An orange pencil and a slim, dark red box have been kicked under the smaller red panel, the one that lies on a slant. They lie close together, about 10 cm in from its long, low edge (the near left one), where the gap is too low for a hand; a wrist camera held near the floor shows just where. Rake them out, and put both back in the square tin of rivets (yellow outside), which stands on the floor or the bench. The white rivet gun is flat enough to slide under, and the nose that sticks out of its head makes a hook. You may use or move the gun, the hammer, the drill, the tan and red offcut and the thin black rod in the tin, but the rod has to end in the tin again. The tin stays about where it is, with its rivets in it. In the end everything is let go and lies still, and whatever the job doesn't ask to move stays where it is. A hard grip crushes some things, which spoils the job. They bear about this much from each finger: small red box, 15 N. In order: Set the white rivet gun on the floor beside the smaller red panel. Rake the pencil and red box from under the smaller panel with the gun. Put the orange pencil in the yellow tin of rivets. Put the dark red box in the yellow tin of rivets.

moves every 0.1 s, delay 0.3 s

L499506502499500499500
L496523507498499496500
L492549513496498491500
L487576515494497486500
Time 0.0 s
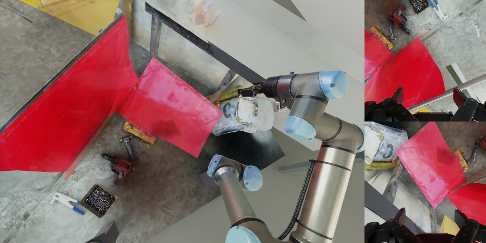C568 R603643340478588543411500455088 L399640239480587545410501457087

L482596511494496482500
L479610501495495479500
L479617488498494476500
L484616474500492474500
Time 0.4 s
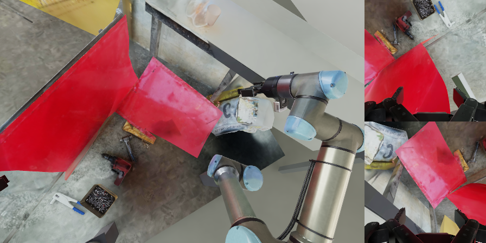C568 R603643340478588543411500455088 L396660243490591540411510455087

L492609461504490473500
L502596453507489474500
L510579450510488476500
L517559454511489479500
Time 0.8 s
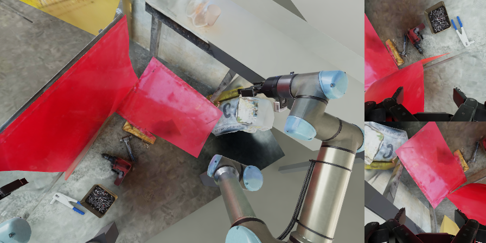C568 R603643340478588543411500455088 L389701238515591539423535447087

L519541461511489483500
L517526471509491488500
L512514482506494493500
L506505492503498497500
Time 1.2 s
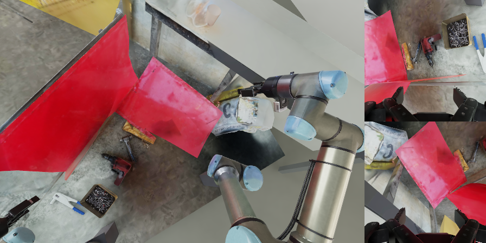C568 R603643340478588543411500455088 L393729221533578553445561444087

L501501498
hold
hold
hold
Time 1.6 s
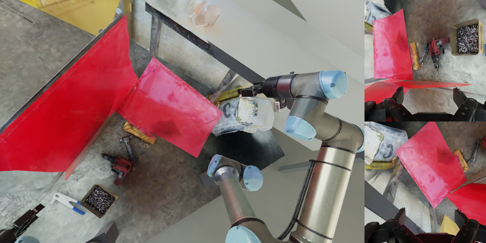C568 R603643340478588543411500455088 L397734214536571560454570445087

hold
L497502500
L490507500500498500500
L479514499500497500500
L467523497500495500500
L458533493500495500500
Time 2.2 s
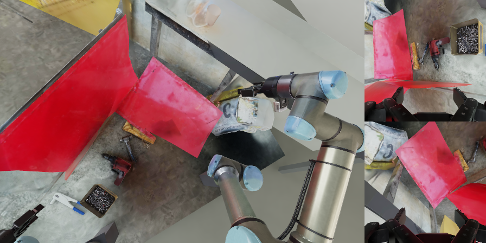C568 R603643340478588543411500455088 L396735214536571560454570445087

L453544488500494500500
L450554482500493501500
L450564476501492501500
L453573469501491501500
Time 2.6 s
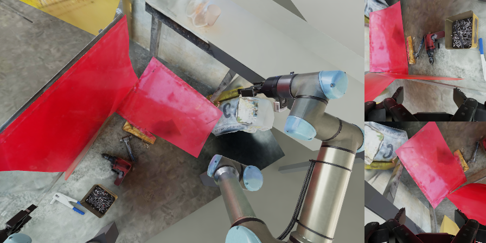C568 R603643340478588543411500455088 L384744213533571562458570442087

L460580463501491500500
L470584459501491500500
L480585457501492500500
L490583457501492501500
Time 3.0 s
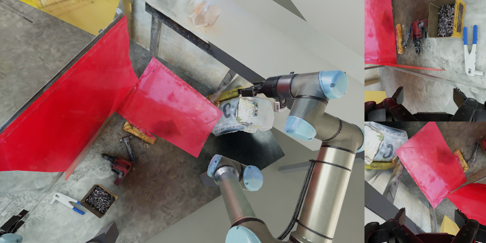C568 R603643340478588543411500455088 L366768203525571566463570439087

L498578459500493501500
L505570464500494500500
L509558470501495500500
L510544478501496500500
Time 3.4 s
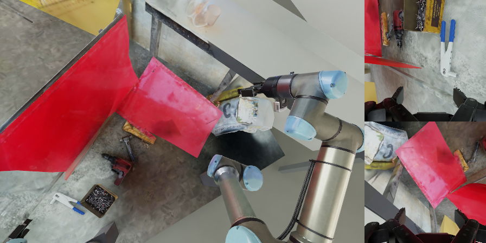C568 R603643340478588543411500455088 L359795190519570569469571437087

L508527487
L504512495
L501503499
hold
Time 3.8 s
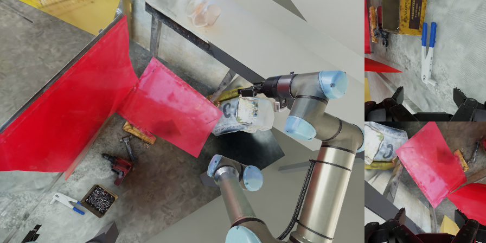C568 R603643340478588543411500455088 L362817178514569571473571435087

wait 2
L501503502498500500500
L505510510494503498500
L511521521489506495500
L516530530483508494500
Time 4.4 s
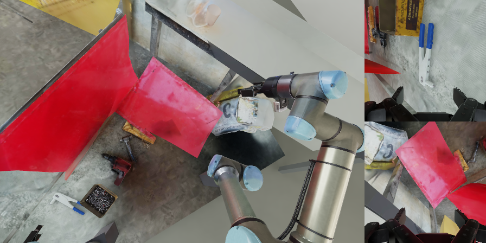C568 R603643340478588543411500455088 L363820177513569571473571435087

L518536535479509495500
L519538537475510497500
L518538537474509500500
L516536537474508504500
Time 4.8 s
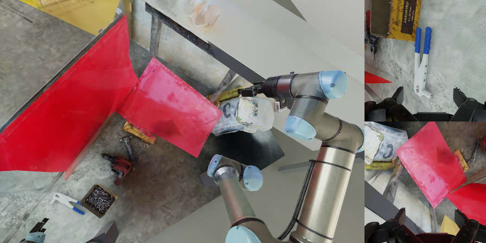C568 R603643340478588543411500455088 L366828185522579558472562426087

L514531535477507508500
L511525533481506510500
L509518529485504511500
L506513523489503509500
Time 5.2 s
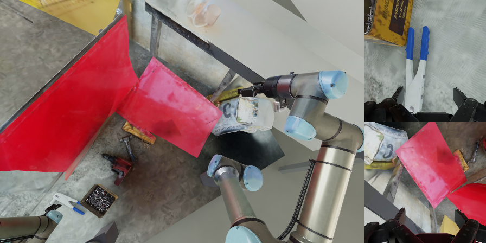C568 R603643340478588543411500455088 L373841198526593527463535414087

L504508515493502506500
L502504506497501503500
L501501502
hold
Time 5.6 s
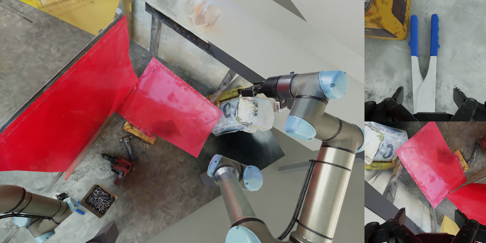C568 R603643340478588543411500455088 L375848207516598509455515412087

hold
hold
L501505501500499500492
L502511503500499500492
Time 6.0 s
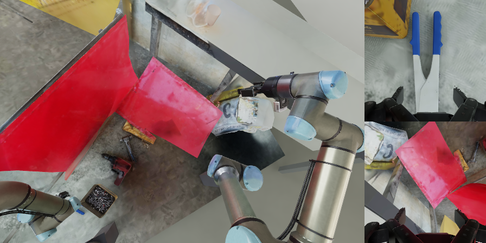C568 R603643340478588543411500455088 L376849209513599506454512412087

L501511504500499500493
L501508503500500500493
L500506501500500500493
L501506500500500500484
L500505500500500500491
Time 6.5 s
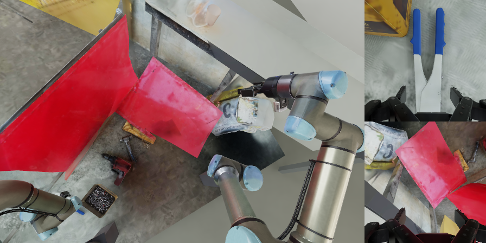C568 R603643340478588543411500455088 L376852210513599506455512411079

L500502500500500500460
L499501500500500500460
L500499500500500500460
L500499500500500500460
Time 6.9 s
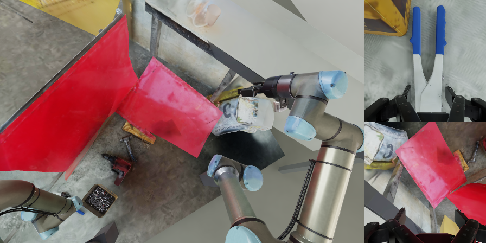C568 R603643340478588543411500455088 L376853210513599506455512411063

L500499500500500500460
L499498501501500500460
L499497501
L499495501
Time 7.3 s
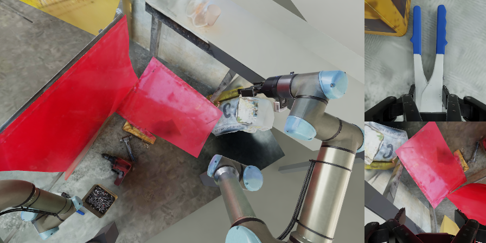C568 R603643340478588543411500455088 L376853210513599506455512411048

L497485496
L496475492
L495467476505494499490
L496466465510488498490
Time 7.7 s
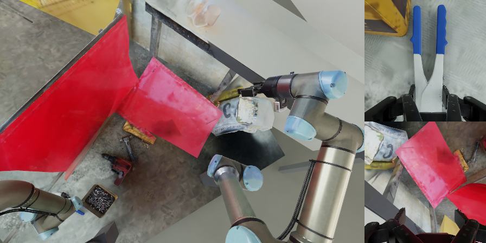C568 R603643340478588543411500455088 L376852210513599507455512411048

L497465453513483498490
L499464454514483498490
L502463451513483499490
L505462451513484499490
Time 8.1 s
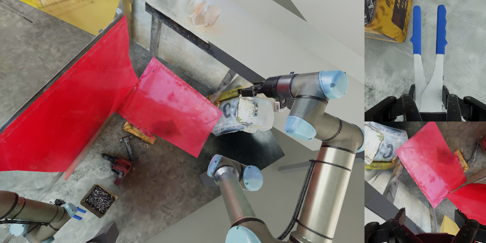C568 R603643340478588543411500455088 L375841200514598516464520409048

L509461451511484499490
L512462452511484498490
L519462457508485494490
L525462462506486490490
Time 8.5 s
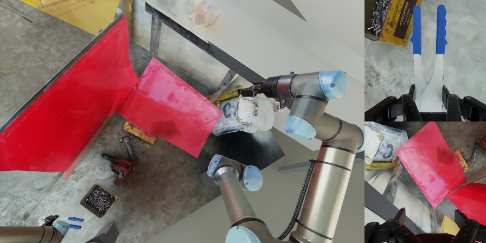C568 R603643340478588543411500455088 L376828183510594534484535408048

L527466484500494486490
L525470503495501483490
L521474522490508484490
L520473527488510486490
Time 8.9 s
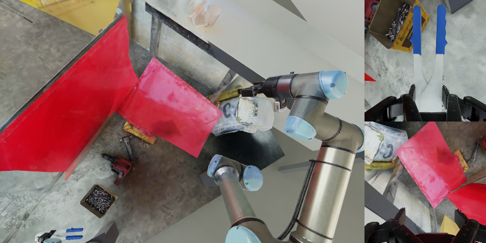C568 R603643340478588543411500455088 L384814168511589544505544410048

L521474531486512490490
L522472532485513492490
L525472532483513496490
L526471532483514498490
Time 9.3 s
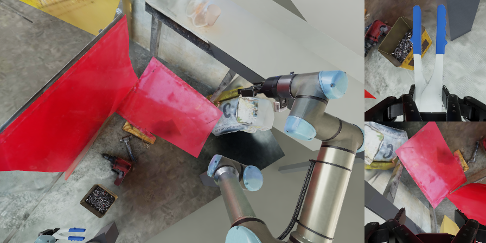C568 R603643340478588543411500455088 L392804174531590532504532405048

L529471530484514501490
L529470529485514503490
L532470525486514507490
L533470524486515509490
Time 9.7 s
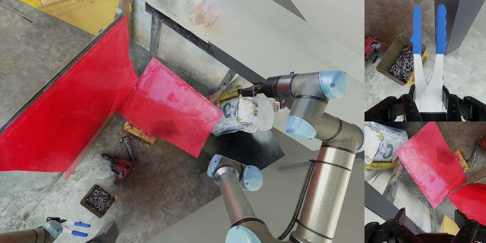C568 R603643340478588543411500455088 L401794186540592506489512401048

L535471520489515511490
L535472520491515513490
L523483511495509509490
L510493505498504504490
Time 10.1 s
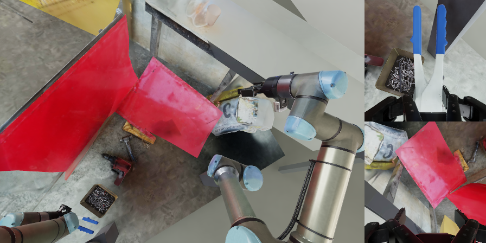C568 R603643340478588543411500455088 L413783195531594483471492405048

hold
hold
hold
hold
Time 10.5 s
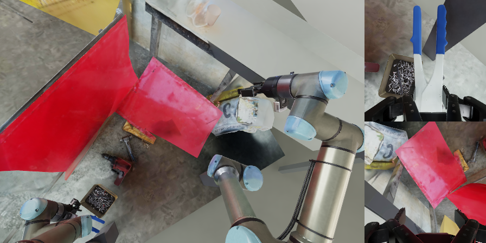C568 R603643340478588543411500455088 L420777199520595474462483409048

L500501505
L501504519501505499490
L504510540502511499490
L510517561503518498490
L518523578504522498490
L529530592506527498490
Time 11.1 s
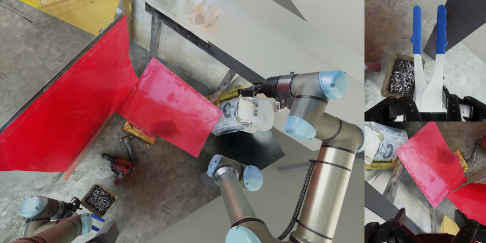C568 R603643340478588543411500455088 L420778203519595475459484410048

L544536601506531497490
L560543607507534496490
L578548605506536496490
L595553599507538496490
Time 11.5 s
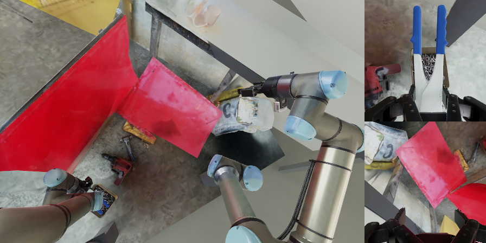C568 R603643340478588543411500455088 L427787233514596475434491425048

L611557588506539496490
L622560574506539495490
L630562557506539495490
L632562539505538494490
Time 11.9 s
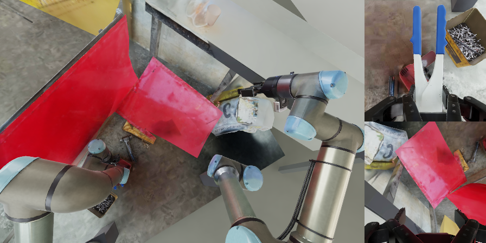C568 R603643340478588543411500455088 L456805271509597478407500462048

L630560522505536495490
L623556508504534495490
L611551495504531496490
L595545488503526496490
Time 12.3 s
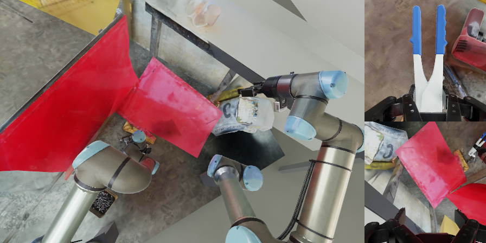C568 R603643340478588543411500455088 L503827291505598482401507511048

L577537483502521497490
L557528484502516498490
L535517489501510499490
L515508495501504499490
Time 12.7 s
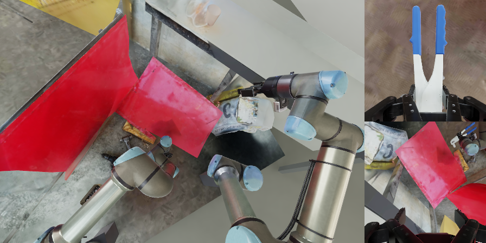C568 R603643340478588543411500455088 L542845291505599485412511546048

L504502499
hold
hold
hold
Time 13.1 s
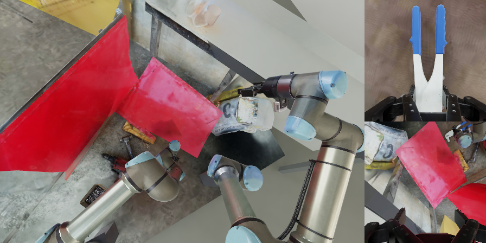C568 R603643340478588543411500455088 L554851287505599486418512556048

L501502500
L500504500
L500505500
L500505500
L501503501500500500527
L501501501500500500527
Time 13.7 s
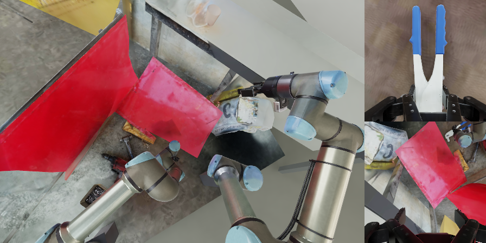C568 R603643340478588543411500455088 L554852287505599486418512556048

L501499500500500500527
L500499500500500500520
L500499500500500500507
hold
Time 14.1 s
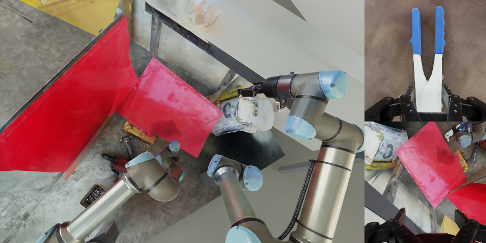C568 R603643340478588543411500455088 L554853287505599486418512556061

L501477501
L500455501
L500459501506501497513
L500480501513501493513
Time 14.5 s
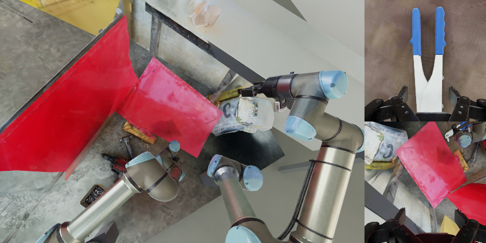C568 R603643340478588543411500455088 L554852287505599486418512556074

L499493500518501490512
L499487499518500490500
L497480498517499490500
L496476497517499489500
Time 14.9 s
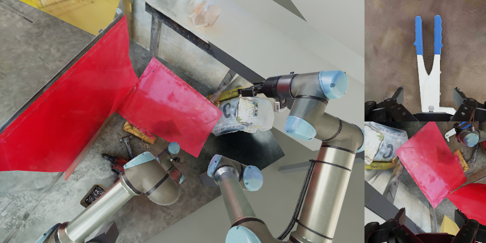C568 R603643340478588543411500455088 L554841287510599496419511558087

L493470496517499489500
L492466495517499489500
L490459493516498489500
L489456493516498488500
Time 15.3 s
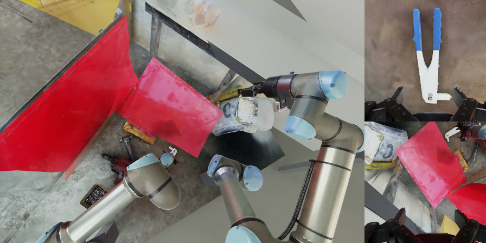C568 R603643340478588543411500455088 L553835286521597515420508560087

L486450491515498487500
L484448490515498487500
L489465493509498492500
L496485497504499497500
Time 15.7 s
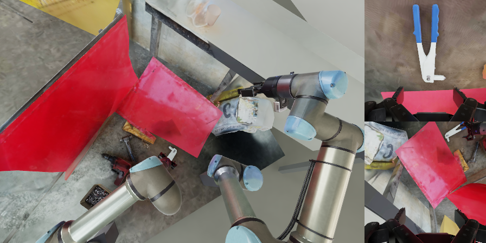C568 R603643340478588543411500455088 L550821284534587535420507560087

hold
hold
hold
L502505499502500500500
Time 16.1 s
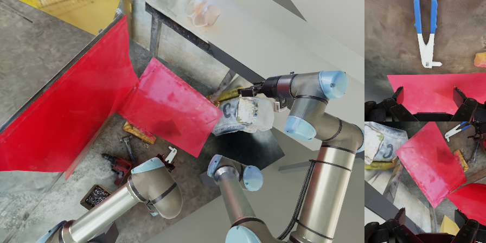C568 R603643340478588543411500455088 L546808282543577547420508559087

L505518494506498500500
L507535485512496499500
L504546475516494497500
L494549468518494495500
L482545464518493493500
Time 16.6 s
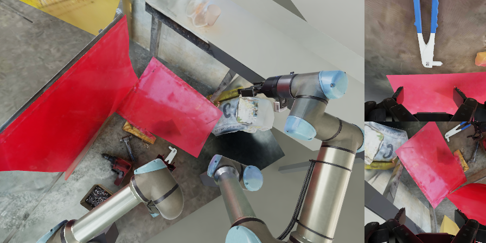C568 R603643340478588543411500455088 L547812281542575551419506559087

L471537465516493492500
L468527471513494492500
L474516481508496494500
L487507491503498497500
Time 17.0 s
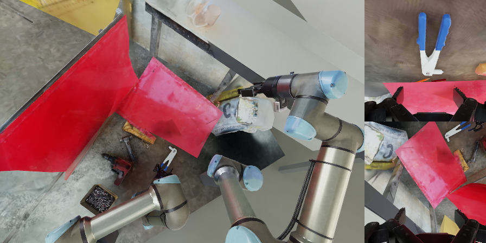C568 R603643340478588543411500455088 L545828269542558570415499552087

L496502498
hold
hold
hold
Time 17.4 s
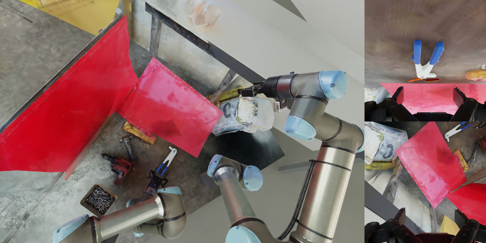C568 R603643340478588543411500455088 L538833263542548577412500548087

hold
L500503501499500501500
L504510501495502505500
L507519502490504509500
L506527501484505513500
L502531499480504514500
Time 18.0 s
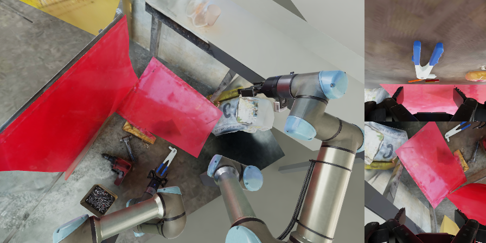C568 R603643340478588543411500455088 L538834263542550576412500548087

L497529496478503514500
L493525494479503511500
L491518493482502509500
L493511494488501505500
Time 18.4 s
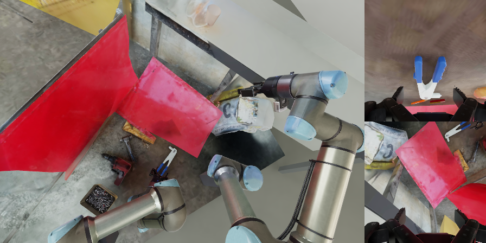C568 R603643340478588543411500455088 L539844263536570561416497553087

L496504497494500503500
L498501499
hold
hold
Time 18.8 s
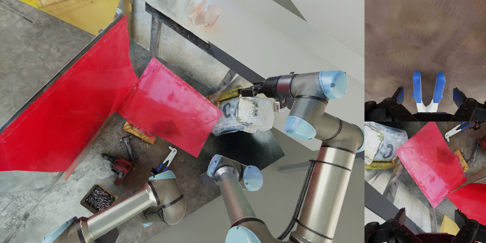C568 R603643340478588543411500455088 L537850261530585545417500556087

hold
L500505500500500500494
L501510500500500500494
L500512500500500500487
L499511500500500500492
